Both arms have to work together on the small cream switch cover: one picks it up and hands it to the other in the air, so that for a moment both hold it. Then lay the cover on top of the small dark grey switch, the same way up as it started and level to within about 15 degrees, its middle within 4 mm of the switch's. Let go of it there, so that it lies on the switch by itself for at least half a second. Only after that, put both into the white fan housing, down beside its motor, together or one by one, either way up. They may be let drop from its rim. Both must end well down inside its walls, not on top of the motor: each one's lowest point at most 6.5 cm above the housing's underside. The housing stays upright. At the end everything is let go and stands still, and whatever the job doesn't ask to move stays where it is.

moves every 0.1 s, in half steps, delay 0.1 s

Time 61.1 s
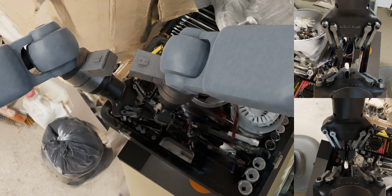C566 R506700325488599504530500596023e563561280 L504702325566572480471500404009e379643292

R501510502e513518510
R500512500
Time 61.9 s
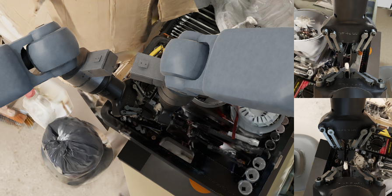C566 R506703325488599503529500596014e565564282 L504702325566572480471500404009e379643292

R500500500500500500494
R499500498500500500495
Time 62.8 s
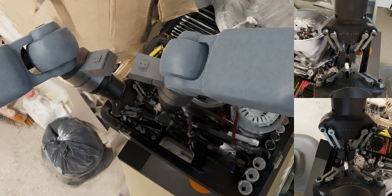C566 R506703325488599503529501596009e564564282 L504702325566572480471500404009e379643292

hold
L500500500500502500516
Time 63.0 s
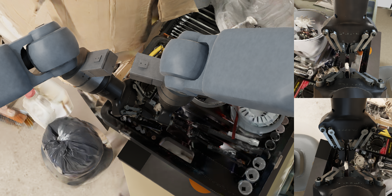C566 R506703325488599503529501596009e564564282 L504702325566572480471500404009e379643292

L500500500500502500516
L501502502500500500512
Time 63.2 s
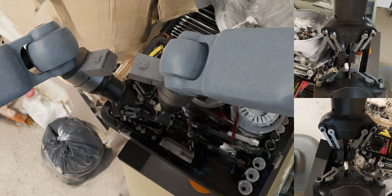C566 R506703325488599503529501596009e564564282 L504702325566572480470500405021e379643292

L501504502
hold
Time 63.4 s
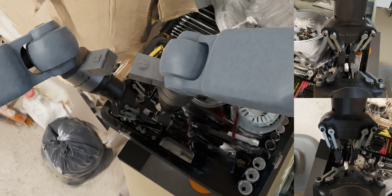C566 R506703325488599503529501596009e564564282 L504702325566572480470500405023e379643292

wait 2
L488488503
L475474507
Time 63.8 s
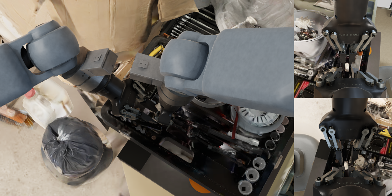C566 R506703325488599503529501596009e564564282 L504702324566572479470500405023e378642291

R519500489500496500500 L449454513
R538500481500492500500 L433442512
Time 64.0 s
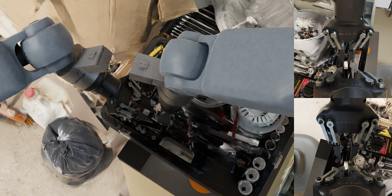C566 R507703325488599503527500596009e566564281 L499698325566572479470499405023e376639289

R567502464499484498500 L422446506
R581504451498478496500 L419452498
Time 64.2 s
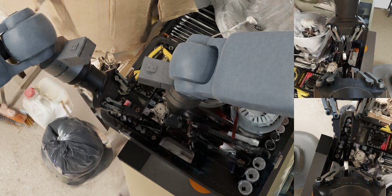C566 R513703322488599503522500598009e569562279 L491692326566572480470500404023e371634285

R591508449498478496500e561490465 L417456495
R590510452499478498500e565496465 L417458495
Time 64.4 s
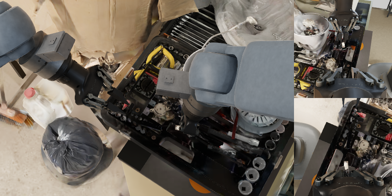C566 R523704317490599502513499599009e575561275 L482687326566572480470500404023e367627280

R593514457497478499500 L433466496
R592516462497476497500 L446474497
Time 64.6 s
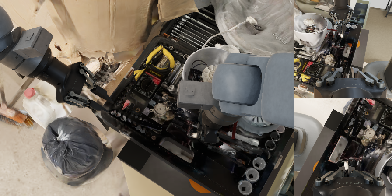C566 R532705313490599501504500600009e580560272 L475684325566572480470500404023e364622276

R595518472498476496500 L466484497
R596520475498476496500e555512472 L478490501
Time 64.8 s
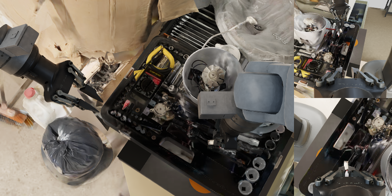C566 R542707311491600500494500600009e584560269 L471682325566572480470500404023e363619273

R579518481498480496500e551516476 L491494500
R556516484498486501500 L496496502
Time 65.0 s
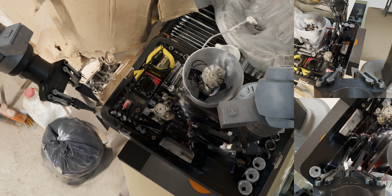C566 R551709309493600499486500599009e589561266 L470682325566572480470500404023e362618272

R535510491500492500500
R526506495499496498500
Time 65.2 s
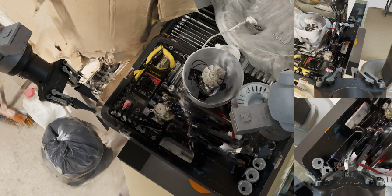C566 R555710307493600498483501599009e591561265 L470682325566572480470500404023e362618272

R508502499
hold
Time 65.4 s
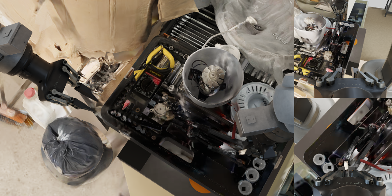C566 R556710307493600498481501598009e591561265 L470681325566572480470500404023e362618272

hold
hold
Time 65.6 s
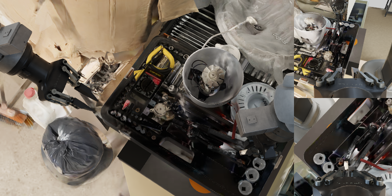C566 R556710307493600498481501598009e591561265 L470681325566572480470500404023e362618272

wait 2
R498502495
R495504489
R495504489
R495506489
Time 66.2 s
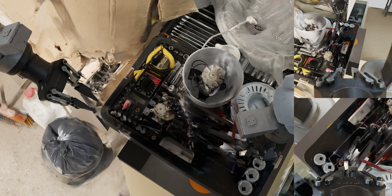C566 R556711306493600498481501598009e591562265 L470681325566572480470500404023e362618272

R495508489
R494506487
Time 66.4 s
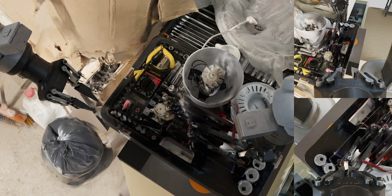C566 R555711306493600498481501598009e591562265 L470681325566572480470500404023e362618272

R494506487500498500500
R494506487
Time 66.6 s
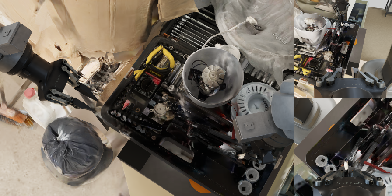C566 R555712305493600498481500598009e592562265 L470681325566572480470500404023e362618272

R496506486e510508498
R497508488e511510500
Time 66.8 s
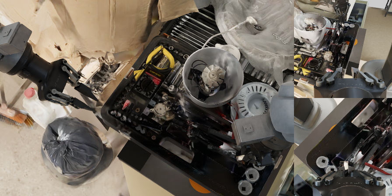C566 R555712304493600498480500598009e592562265 L470681325566572480470500404023e362618272

R493510488
R494506492
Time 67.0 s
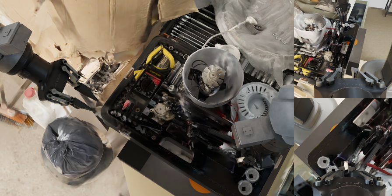C566 R554713303493600498481500598009e593563265 L470681325566572480470500404023e362618272

R498504495
R499504498
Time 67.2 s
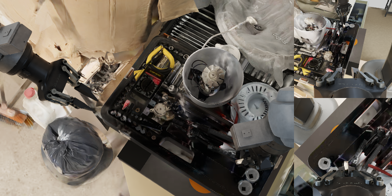C566 R554714302493600498481500598009e593563265 L470681325566572480470500404023e362618272

R499506498
R502506499
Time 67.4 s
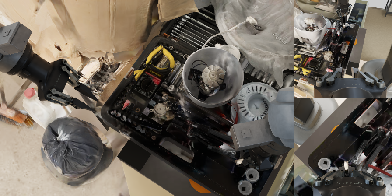C566 R554714302493600498480501598009e593564265 L470681325566572480470500404023e362618272

R502508499
R503508501
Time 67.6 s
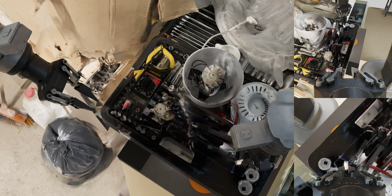C566 R554715302493600498480500598009e593564266 L470681325566572480470500404023e362618272

R503506501
R501506502
